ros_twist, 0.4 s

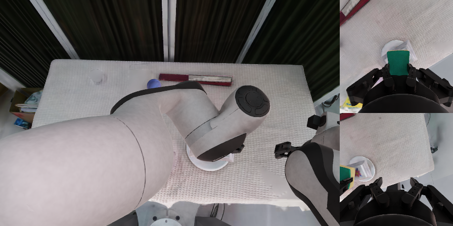R 299 -391 191, 0 0 -100, -35 -94 0, 85. L 362 -178 143, 0 1 -100, -59 -81 0, 49. Camera 193 -32 831, 36 2 -93, 3 -100 -1

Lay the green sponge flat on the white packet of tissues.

right_twist: {linear: {x: 0.000, y: 0.000, z: 0.000}, angular: {x: 0.00, y: 0.00, z: 0.00}}
right_gripper: {position: 0.085}
left_twist: {linear: {x: 0.001, y: -0.001, z: -0.046}, angular: {x: 0.00, y: 0.00, z: 0.00}}
left_gripper: {position: 0.017}
